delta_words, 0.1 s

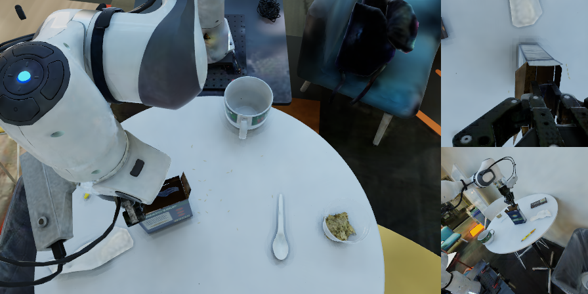R -148 546 170, 1 100 1, -40 -1 92, 13. Camera 725, 0 89 45, 100 0 0

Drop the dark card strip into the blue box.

R left 2 up 2 away 5 tipnear 1 tipleft 1 close 13
